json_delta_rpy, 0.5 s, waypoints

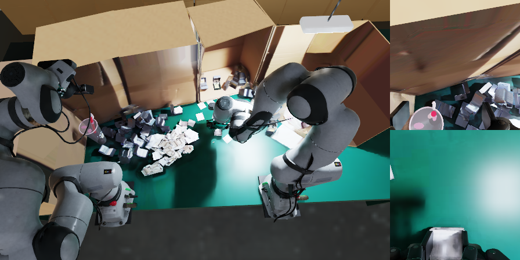R 333 -136 24, 14 -1 -99, -4 -100 0, 39. L 350 470 394, 47 -2 -88, 3 -100 4, 89. Camera -219 4 1156, 44 -1 -90, -4 -100 -1

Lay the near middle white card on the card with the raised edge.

{"right": {"position": {"x": 0.4, "y": 0.5, "z": -0.1}, "rotation": {"roll": 0.0, "pitch": -0.1, "yaw": 0.0}, "grip": 0.58}}
